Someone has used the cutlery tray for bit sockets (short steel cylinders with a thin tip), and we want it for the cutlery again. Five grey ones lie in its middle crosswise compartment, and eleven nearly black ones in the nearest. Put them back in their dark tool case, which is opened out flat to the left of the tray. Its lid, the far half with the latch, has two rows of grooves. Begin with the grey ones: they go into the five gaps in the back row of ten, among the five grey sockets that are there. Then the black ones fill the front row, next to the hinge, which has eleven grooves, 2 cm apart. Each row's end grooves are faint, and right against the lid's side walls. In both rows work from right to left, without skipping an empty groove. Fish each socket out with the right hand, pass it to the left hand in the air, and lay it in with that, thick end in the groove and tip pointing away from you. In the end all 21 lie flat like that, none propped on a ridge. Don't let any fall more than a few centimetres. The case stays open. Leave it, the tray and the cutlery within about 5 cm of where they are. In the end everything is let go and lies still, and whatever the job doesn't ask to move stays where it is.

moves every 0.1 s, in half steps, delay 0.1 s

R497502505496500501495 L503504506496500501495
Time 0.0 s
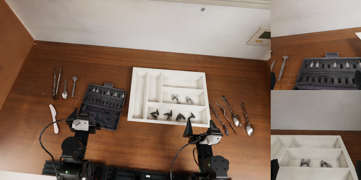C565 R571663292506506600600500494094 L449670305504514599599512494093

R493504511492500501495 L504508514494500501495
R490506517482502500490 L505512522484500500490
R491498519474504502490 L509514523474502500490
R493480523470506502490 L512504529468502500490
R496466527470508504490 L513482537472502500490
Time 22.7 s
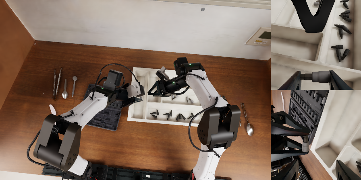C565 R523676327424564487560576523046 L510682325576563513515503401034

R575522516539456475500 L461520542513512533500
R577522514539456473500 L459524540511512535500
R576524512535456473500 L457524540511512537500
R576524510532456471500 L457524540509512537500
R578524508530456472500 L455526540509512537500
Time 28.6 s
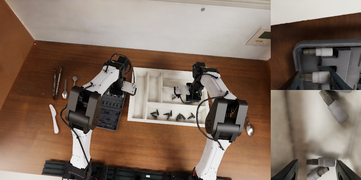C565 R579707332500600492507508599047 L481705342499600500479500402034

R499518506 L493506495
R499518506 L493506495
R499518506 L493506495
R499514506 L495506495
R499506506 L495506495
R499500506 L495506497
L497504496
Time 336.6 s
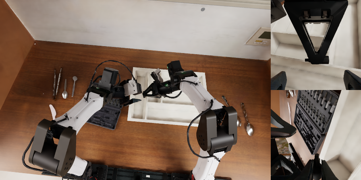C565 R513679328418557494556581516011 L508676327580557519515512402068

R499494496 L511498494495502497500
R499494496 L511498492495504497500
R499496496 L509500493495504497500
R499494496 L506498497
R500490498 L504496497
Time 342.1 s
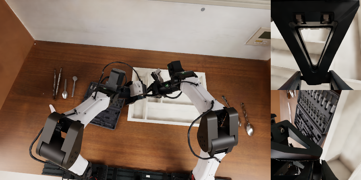C565 R513679327418557495556581516011 L515679328581556517512511401034

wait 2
R500500500500502502514
R500500500500502500511
R500498498498502500505
R500494500
R500494500
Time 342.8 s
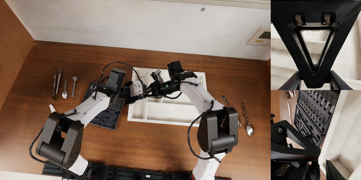C565 R513679327418557495556581516022 L515679328581556517512511401034

R500494500
R500496500
R508490501 L486506500
R516484500 L474510502
R538472509504504501500 L448516503501504510500
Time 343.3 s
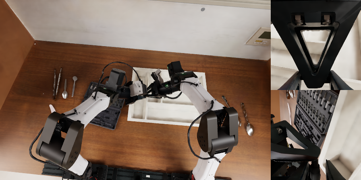C565 R513679327418557495556582514022 L515679328581556517512511401034

R553462519512510502500 L426522504499506520500
R570456537518516502540 L409518516504510528500
R576456540518520502540 L413506530514514528500
R565470534514518502540 L423506531518514526500
R559480530512518500533 L421512527516516530500
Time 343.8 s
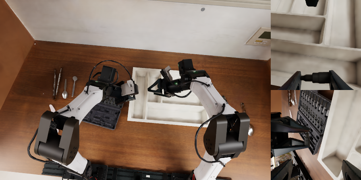C565 R523673330418557504557581513067 L501683328572568510509506401034

R556486527508516501520 L415514526513516533500
R552488523506516501505 L417514527512516531500
R548490524506514501500 L413516528513516533500
R543488520504514501500 L408518525511516535500
R537490517504512499500 L414516522509514533500
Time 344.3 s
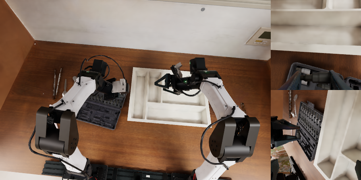C565 R533670335419556516558581512093 L486685331558581507499509400034

R532490514504508499500 L410518522509514535500
R528492510504506499500 L406518521505514536500
R524494511 L410518518505514534500
R519494509 L406520519503514536500
R515494508 L403520517503514538500
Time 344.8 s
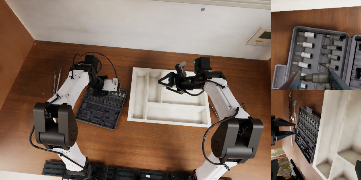C565 R536669336419556519558581510093 L470688335541591505491510401034

R513494508 L409520514501514534500
R513494508 L405520513501514536500
R511492509 L401522513499514538500
R507492507 L411520510499512534500
R503492508 L412520508496512533500
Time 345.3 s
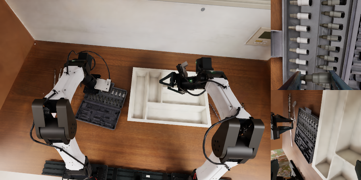C565 R538669337420556520559581509093 L454692339521598505482509402034

R501496504 L420520505496510531500
L426518504498510527500
L436516503497508523500
L444514502496506517500
L452514504498504512500
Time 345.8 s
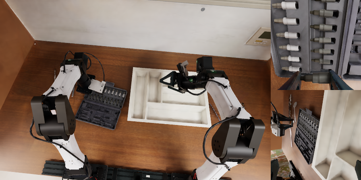C565 R538668337420556521559580511093 L443695340505600503476504403034

L458512504499504510500
L464510505499504508500
L472508502499504506500
L474512500
L474514502
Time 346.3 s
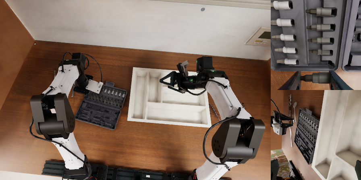C565 R538668337420556521559580511093 L439696341501600503474503403034

L471518498
L475520495
L479516493
L483512490494500503500
L485512490
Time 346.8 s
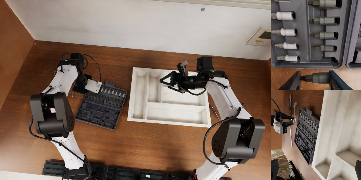C565 R538668337420556521559580511093 L437698342500600504474504404034

L485512490
L485510490
L487508492
L493506493
L497504494
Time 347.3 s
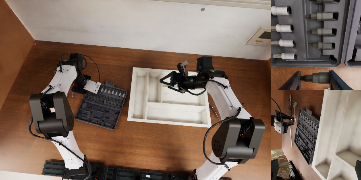C565 R538668337420556521559580511093 L435698341499600503474503403034

L499502496
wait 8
L500510498
L499518496496500499500
L499524496
L500522498496500499500
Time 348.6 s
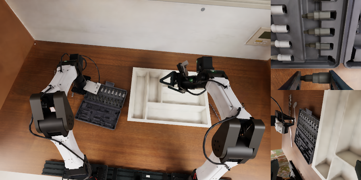C565 R538668337420556521559580511093 L435700341499600501474501403034

L500516500
L500514502498500498500
L501514504
L501514504
L501508506
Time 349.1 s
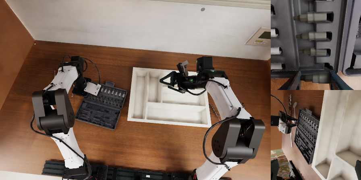C565 R538668337420556521559580511093 L434704339500600497474497403034

L503506508
L503506506
L503506504
L503504504
L503502504
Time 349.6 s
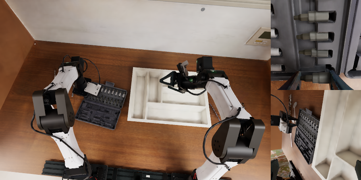C565 R538668337420556521559580511093 L434705340500600498474498403034

L503502504
L503502504
L502502502
hold
hold
hold
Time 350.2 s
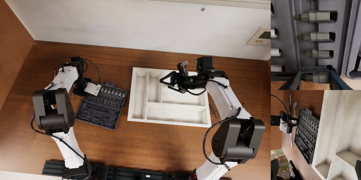C565 R538668337420556521559580511093 L434705340500600498474498403034

hold
L502500502498500498514
hold
L501498504500500500496
L499496506500500502490
L499494506502500502495
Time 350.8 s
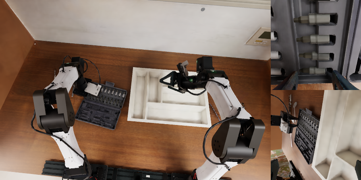C565 R538668337420556521559580511093 L435706340501600498474498403039

L499494506
L499494506
L499494506
L499494506
L498496502
hold
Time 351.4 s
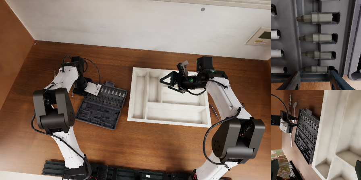C565 R538668337420556521559580511093 L435705341500600498474498403036

hold
L500488502
L499480506506500501500
L503456510510500501500
L509434509512500500500
L538408509509500493540
L564388509506500485540
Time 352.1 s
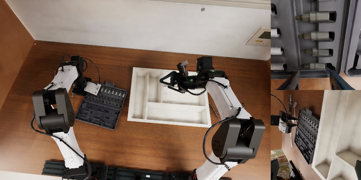C565 R538668337420556521559580511093 L435703340500600497474497404046

L590386512505500479537
L604392510504498473519
L598404507502496473509
L591414504500494474500
L577434502499494478500
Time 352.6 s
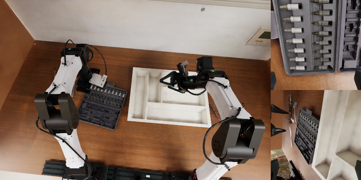C565 R538668337420556521559580511093 L449683341510599494472497404093

L567450501497494480500
L550470499496496484500
L540484499496496488500
L528496496495498491500
L522500495495498493500
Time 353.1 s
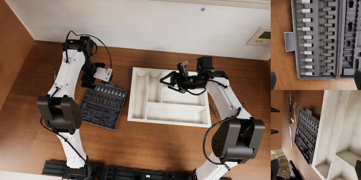C565 R538668337420556521559580511093 L458674341518598495473500404093

L518502498497498494500
L516502498497498494500
L516502498497498494500
L516504498497500494500
L512502498
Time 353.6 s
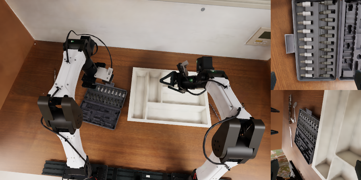C565 R538668337420556521559580511093 L459673341519598494474499403093

L508502497
hold
hold
hold
hold
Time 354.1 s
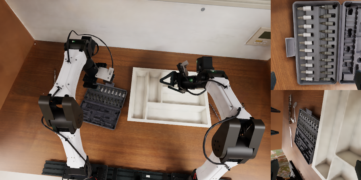C565 R538668337420556521559580511093 L460674341521598494474499403093

hold
hold
hold
hold
hold
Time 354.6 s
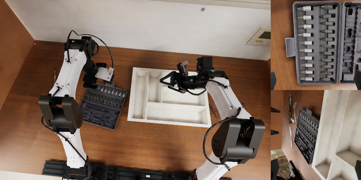C565 R538668337420556521559580511093 L460674341521598494474499403093

hold
hold
hold
hold
hold
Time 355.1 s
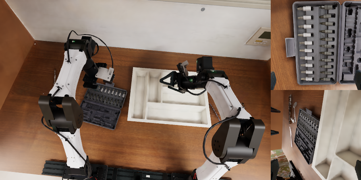C565 R538668337420556521559580511093 L460674341521598494474499403093

done
